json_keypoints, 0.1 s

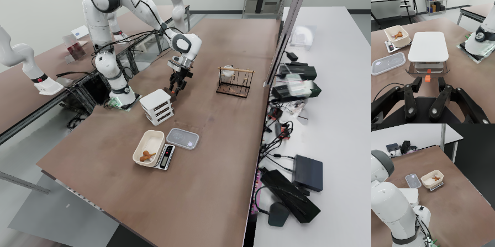R 400 79 124, -32 -56 -77, -87 49 1, 47. Camera 880 -602 744, -34 56 -76, 91 41 -10
{"arm": {"points": [438.6, 146.1, 215.6, 429.9, 62.7, 123.4, 371.1, 95.3, 124.0]}}

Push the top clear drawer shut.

{"arm": {"points": [429.7, 125.4, 222.1, 424.6, 40.8, 130.6, 364.1, 71.7, 130.6]}}
